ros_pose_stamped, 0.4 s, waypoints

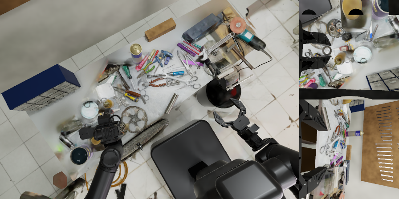R 268 -241 155, 95 13 -28, 15 -99 3, 108. L 498 311 176, 26 -5 -97, 92 -31 26, 33. Camera 397 134 1110, 8 -5 -100, -49 -87 0
right_pose: {position: {x: 0.2679, y: -0.2411, z: 0.1549}, orientation: {x: -0.797, y: -0.067, z: -0.600, w: 0.034}}
right_gripper: {position: 0.1078}
left_pose: {position: {x: 0.4980, y: 0.3112, z: 0.1764}, orientation: {x: 0.803, y: 0.581, z: 0.090, w: 0.096}}
left_gripper: {position: 0.0330}

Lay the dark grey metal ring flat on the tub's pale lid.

left_pose: {position: {x: 0.5706, y: 0.4244, z: 0.1763}, orientation: {x: 0.712, y: 0.682, z: 0.108, w: 0.123}}
left_gripper: {position: 0.0283}
